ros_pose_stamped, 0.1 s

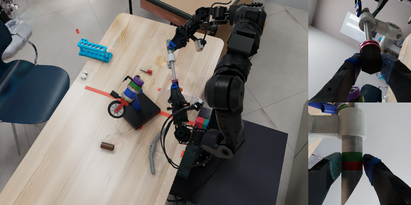R 268 -137 256, 35 91 -23, -17 30 94, 24. L 197 -9 205, 48 -82 31, -14 -42 -90, 21. Camera -20 739 1240, 21 -52 -83, -93 -38 0
right_pose: {position: {x: 0.2678, y: -0.1374, z: 0.2562}, orientation: {x: 0.038, y: 0.783, z: 0.590, w: 0.195}}
right_gripper: {position: 0.0238}
left_pose: {position: {x: 0.1974, y: -0.0090, z: 0.2054}, orientation: {x: -0.249, y: 0.533, z: -0.805, w: 0.077}}
left_gripper: {position: 0.0206}

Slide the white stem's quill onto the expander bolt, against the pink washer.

right_pose: {position: {x: 0.2598, y: -0.1385, z: 0.2529}, orientation: {x: 0.032, y: 0.787, z: 0.590, w: 0.181}}
right_gripper: {position: 0.0000}
left_pose: {position: {x: 0.1971, y: -0.0106, z: 0.2058}, orientation: {x: -0.243, y: 0.533, z: -0.807, w: 0.076}}
left_gripper: {position: 0.0000}
